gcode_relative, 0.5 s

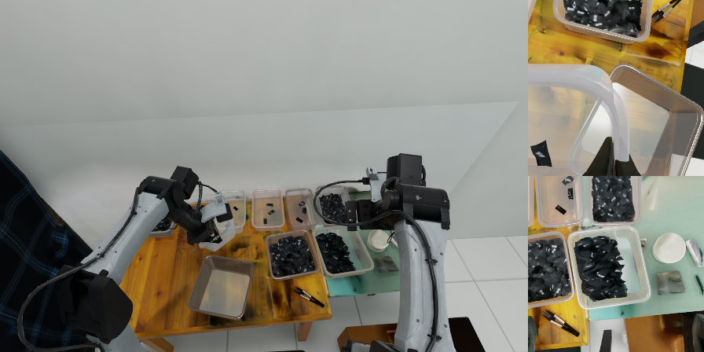R 281 -316 314, 48 -2 -88, -3 -100 0, 98. L 305 80 209, -6 -52 -85, -94 -25 22, 2. Camera -88 -58 887, 68 0 -74, -4 -100 -3

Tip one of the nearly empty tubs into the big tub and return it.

T2 G91 G1 X-45.4 Y-40.0 Z39.2 A-16.4 B7.3 C6.1 S0.0
